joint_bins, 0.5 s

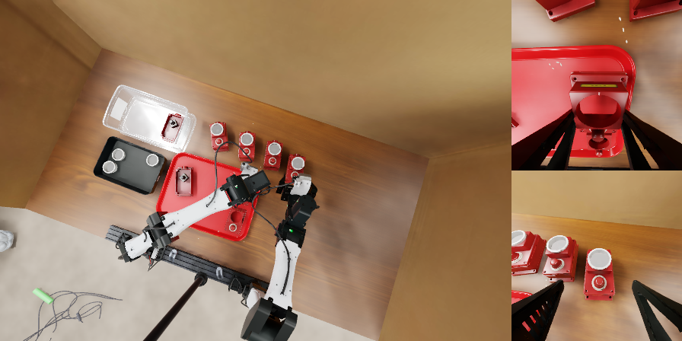R joints -6 98 54 9 -11 -9, 470 -258 119, 80 12 -59, 15 -99 0, 92. L joints -42 142 133 -79 -2 -43, 362 -78 72, 4 0 -100, 2 -100 0, 56. Camera 365 -132 944, 10 4 -99, 34 -94 0

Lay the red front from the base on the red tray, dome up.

128 134 127 133 129 129 255 129 134 119 135 131 130 124
